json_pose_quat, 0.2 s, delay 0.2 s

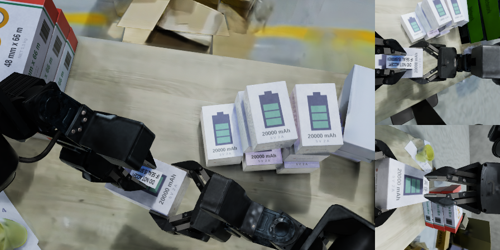R 254 56 205, 22 87 -44, 97 -25 -1, 73. L 266 96 273, -14 -54 -83, -97 26 -1, 25. Camera 156 5 899, 29 5 -95, 17 -99 0
{"right": {"position": [0.254, 0.056, 0.205], "rotation": [0.328, -0.672, -0.518, -0.415], "gripper": 0.073}, "left": {"position": [0.266, 0.096, 0.273], "rotation": [0.228, 0.581, -0.760, 0.179], "gripper": 0.025}}

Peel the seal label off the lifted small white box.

{"right": {"rotation": [0.328, -0.672, -0.519, -0.413], "gripper": 0.056}, "left": {"position": [0.266, 0.096, 0.267], "rotation": [0.234, 0.581, -0.758, 0.180], "gripper": 0.015}}
